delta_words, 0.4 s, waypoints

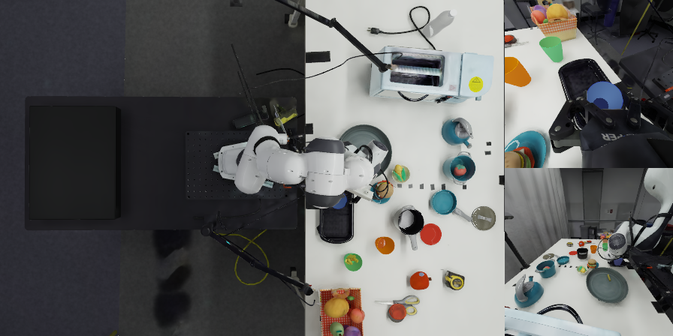R 409 1913 -118, -35 65 -67, -90 -4 44, 77. Camera 1992, 2 100 1, 100 -2 0

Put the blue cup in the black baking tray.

R right 7 down 1 near 4 tipnear 2 ccw 1 tipright 1 close 40
